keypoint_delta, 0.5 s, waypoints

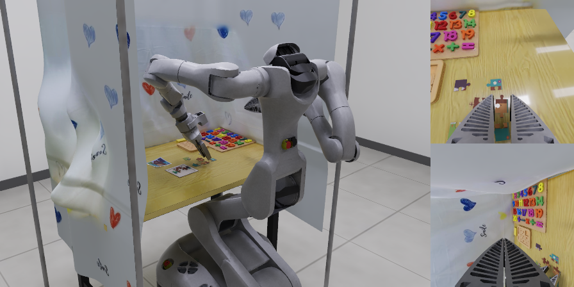R 151 553 2014, -59 37 72, 21 93 -30, 0. L -43 772 1950, 43 86 27, 53 0 -85, 33. Camera 810, 0 34 94, 100 0 0

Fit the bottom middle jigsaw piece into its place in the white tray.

R500500500500500500500500500 L500508500502500496498500504
